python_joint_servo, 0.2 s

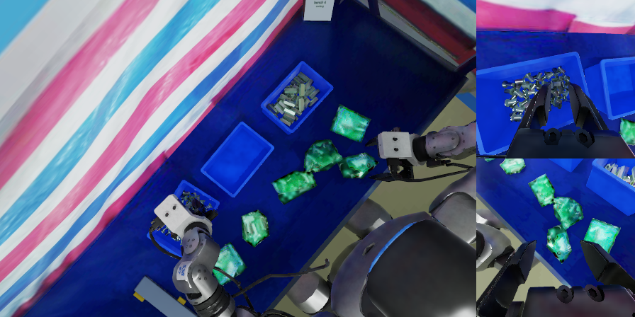R joints 3 -113 68 -36 54 -29 -1, 108 -187 76, 38 49 -78, 70 -70 -11, 68. L joints -36 41 -3 0 -88 72 45, 322 156 51, 52 -21 -83, -6 -98 21, 25. Camera 236 95 890, 10 -10 -99, -72 -70 0
right.servo_j([0.045, -1.965, 1.179, -0.633, 0.939, -0.502, -0.018])
right.gripper.move(0.068)
left.servo_j([-0.621, 0.713, -0.054, -0.006, -1.539, 1.252, 0.789])
left.gripper.move(0.025)

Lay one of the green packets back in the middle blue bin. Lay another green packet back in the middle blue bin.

left.servo_j([-0.616, 0.720, -0.036, -0.017, -1.582, 1.273, 0.836])
left.gripper.move(0.027)
